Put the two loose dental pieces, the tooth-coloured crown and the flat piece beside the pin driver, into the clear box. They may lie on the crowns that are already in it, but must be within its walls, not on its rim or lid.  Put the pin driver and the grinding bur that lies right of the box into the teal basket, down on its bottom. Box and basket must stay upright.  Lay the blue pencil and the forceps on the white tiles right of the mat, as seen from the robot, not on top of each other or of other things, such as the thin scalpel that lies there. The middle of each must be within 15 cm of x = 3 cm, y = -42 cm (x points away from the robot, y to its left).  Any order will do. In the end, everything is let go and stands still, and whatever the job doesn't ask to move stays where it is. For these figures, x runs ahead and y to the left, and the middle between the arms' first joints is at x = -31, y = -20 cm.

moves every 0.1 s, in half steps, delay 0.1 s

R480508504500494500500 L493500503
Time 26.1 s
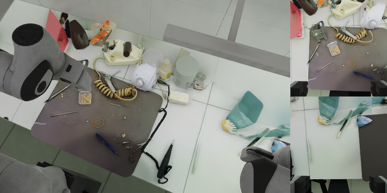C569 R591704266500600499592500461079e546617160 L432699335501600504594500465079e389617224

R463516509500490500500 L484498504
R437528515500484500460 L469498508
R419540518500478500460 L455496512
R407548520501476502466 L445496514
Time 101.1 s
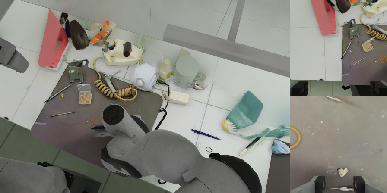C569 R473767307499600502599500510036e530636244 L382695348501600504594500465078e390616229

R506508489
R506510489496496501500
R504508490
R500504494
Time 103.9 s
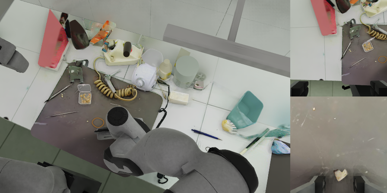C569 R474774305498600499599502512036e530640248 L382695348501600504594500465078e390616229

R499516513
R497514510
R496508506
R497506503
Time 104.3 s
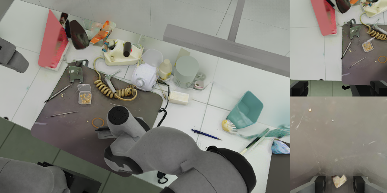C569 R474776307498600499599502511036e530641248 L382695348501600504594500465078e390616229

R497504503
R497502503
R497502503
R497502503
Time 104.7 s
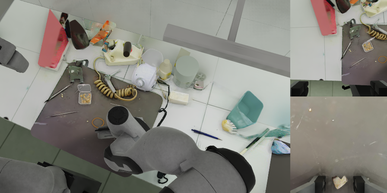C569 R474776307498600499599502511036e530642249 L382695348501600504594500465078e390616229

R497502503
R497502503
R497502503501500497495
R497502503501500497495
R497502503501500497495
R498502501501500497495
R500502500501500497495
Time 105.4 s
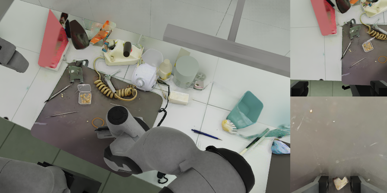C569 R474776307498600500599502512028e529642249 L382695348501600504594500465078e390616229

R500502500501500497495
R500502500502500499495
R500502500500500500495
R500502500500502500495
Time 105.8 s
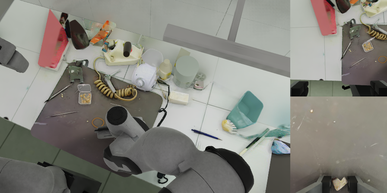C569 R474776307499600500599501512021e529642248 L382695348501600504594500465078e390616229

R500502500500502500508
hold
hold
hold
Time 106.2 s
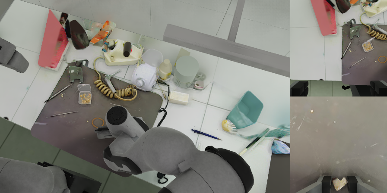C569 R474776307499600500599501512021e529642248 L382695348501600504594500465078e390616229

R500484500
R500464500
R490440508502502499500
R484416513504502500500
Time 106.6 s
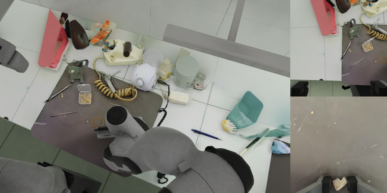C569 R473776308498600501599502512021e529641248 L382695348501600504594500465078e390616229

R467410524508504499500
R454414531508504499500
R443436540510506498500
R437458547509506496500
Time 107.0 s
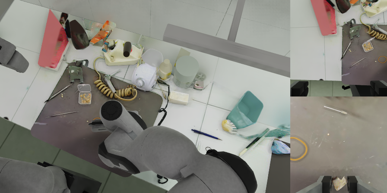C569 R467765314497600506599503510021e528639246 L382695348501600504594500465078e390616229

R436478554509506496500
R433492559509506496500
R431502564509506496500
R428504568510506498500
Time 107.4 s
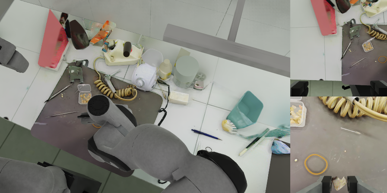C569 R458762320497599512600502508021e524642246 L382695348501600504594500465078e390616229

R427502570512506497500
R425500571512506497500
R424498574512506497500
R422496575512506497500
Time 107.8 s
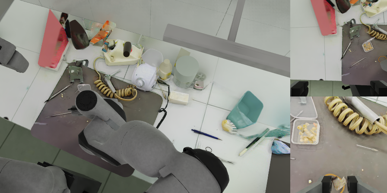C569 R447763330497598519600502505021e517651249 L382695348501600504594500465078e390616229

R422496575512506497500
R424498574510506498500
R443498557508506499500
R450504553508504499500
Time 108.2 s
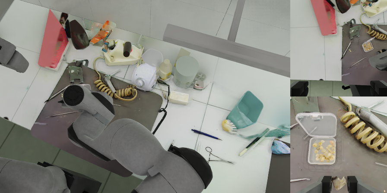C569 R438763338498597523600502504021e512660250 L382695348501600504594500465078e390616229

R459506549506504498500
R463504547506504498500
R465502542506504498500
R473504535
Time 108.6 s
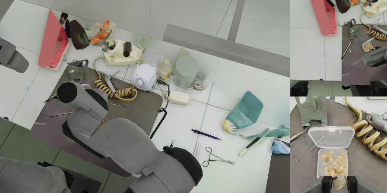C569 R432765344498596526600501503021e509669252 L382695348501600504594500465078e390616229

R479504528
R486504523
R489504522
R490502519
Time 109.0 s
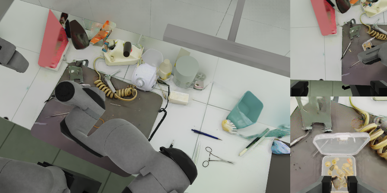C569 R430768347498596528600501502021e507676253 L382695348501600504594500465078e390616229

R490502519
R492498516
R493494514499502498514
R494488511499500498510
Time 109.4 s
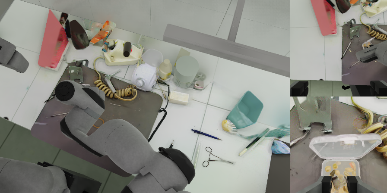C569 R429771348498596528600501501024e507681253 L382695348501600504594500465078e390616229

R497486508499500498506
R498486505
R500486504
R499488503
